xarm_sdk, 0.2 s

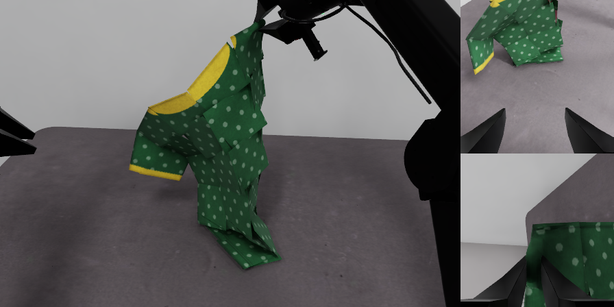R 472 -36 392, 68 56 -47, -11 -55 -83, 12. L 289 293 258, 37 -75 -55, -89 -45 1, 51. Camera -309 -53 564, 88 8 -46, 9 -100 0
right.set_servo_cartesian([471.8, -36.3, 391.9, -119.7, -18.2, -40.4])
right.set_gripper_position(114)
left.set_servo_cartesian([289.4, 293.0, 258.5, 178.5, -56.4, -62.0])
left.set_gripper_position(471)

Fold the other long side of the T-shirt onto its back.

right.set_servo_cartesian([472.3, -34.5, 398.0, -118.4, -18.3, -40.3])
right.set_gripper_position(0)
left.set_servo_cartesian([289.6, 292.9, 258.7, 178.7, -56.5, -62.1])
left.set_gripper_position(465)
